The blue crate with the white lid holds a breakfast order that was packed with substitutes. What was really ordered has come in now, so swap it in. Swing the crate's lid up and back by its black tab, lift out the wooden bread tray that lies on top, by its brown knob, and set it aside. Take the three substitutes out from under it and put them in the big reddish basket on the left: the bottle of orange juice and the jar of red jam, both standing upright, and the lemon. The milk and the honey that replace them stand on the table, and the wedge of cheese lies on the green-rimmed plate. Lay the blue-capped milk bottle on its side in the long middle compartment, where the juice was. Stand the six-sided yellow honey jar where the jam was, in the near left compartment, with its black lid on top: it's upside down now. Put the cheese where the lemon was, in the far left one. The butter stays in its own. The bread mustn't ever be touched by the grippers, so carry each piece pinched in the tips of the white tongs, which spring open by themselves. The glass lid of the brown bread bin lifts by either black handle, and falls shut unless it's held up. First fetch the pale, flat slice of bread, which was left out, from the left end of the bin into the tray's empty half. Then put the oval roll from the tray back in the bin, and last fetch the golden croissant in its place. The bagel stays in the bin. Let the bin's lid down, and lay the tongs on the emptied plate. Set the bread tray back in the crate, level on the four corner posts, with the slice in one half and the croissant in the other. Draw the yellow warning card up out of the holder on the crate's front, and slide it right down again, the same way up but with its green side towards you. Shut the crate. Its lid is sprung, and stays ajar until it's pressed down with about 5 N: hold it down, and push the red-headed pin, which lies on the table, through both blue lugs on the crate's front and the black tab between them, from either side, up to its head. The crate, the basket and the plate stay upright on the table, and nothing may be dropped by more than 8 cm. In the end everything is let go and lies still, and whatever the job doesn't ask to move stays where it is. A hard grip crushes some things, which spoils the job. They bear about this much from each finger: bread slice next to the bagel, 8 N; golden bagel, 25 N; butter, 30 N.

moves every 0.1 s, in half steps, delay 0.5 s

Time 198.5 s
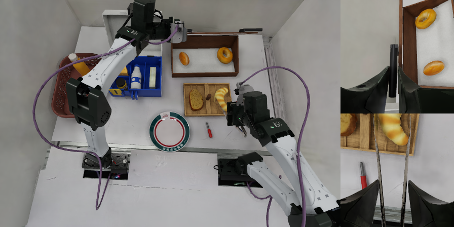C572 R567676310494580560599497513047 L512639382589532533502569428011

R416500472517438519496 L510556471501478514500
R414498475519440519485 L512552475505480514500
R412494479522440520488 L515546483507480512500
R408490481524440522500 L515538487511482509500
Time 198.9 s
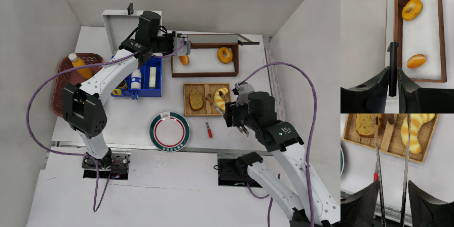C572 R559670308474573564594502535051 L512650373583542537502563423011

R407486485526440524500 L515534493511482509500
R403486487528440526500 L517540493511484509500
R399484488530438528500 L518550495507484512500
R395482490530438528500 L518566495503484512500
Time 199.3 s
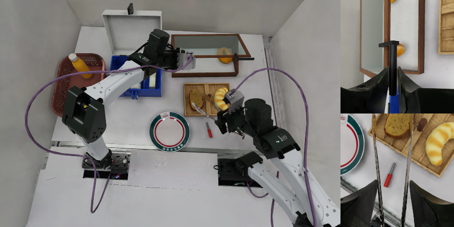C572 R549674303454567558581505558051 L512666366573555540502557418011

R389484491530438528500 L518578497501484514500
R387482493530436528500 L520582498499486512500
R387488491530438528500 L520576504501488510500
R389488489528438528500 L521568506501490510500
